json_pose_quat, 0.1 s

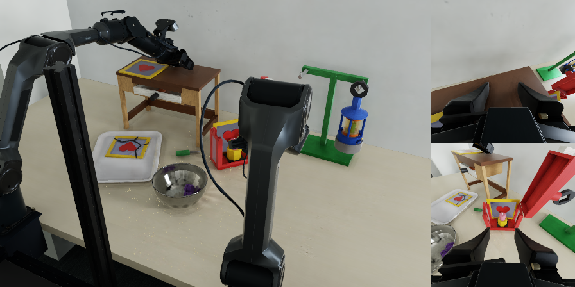R 407 -130 135, 58 62 -53, 73 -69 -1, 49. L 592 171 216, 69 -36 -63, -34 -93 16, 59. Camera -442 -448 706, 75 37 -54, 44 -90 0
{"right": {"position": [0.407, -0.130, 0.135], "rotation": [0.194, -0.804, -0.346, -0.443], "gripper": 0.049}, "left": {"position": [0.592, 0.171, 0.216], "rotation": [0.145, 0.893, -0.125, 0.407], "gripper": 0.059}}

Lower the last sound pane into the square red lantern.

{"right": {"rotation": [0.194, -0.804, -0.347, -0.443], "gripper": 0.050}, "left": {"position": [0.592, 0.172, 0.223], "rotation": [0.144, 0.893, -0.124, 0.407], "gripper": 0.060}}
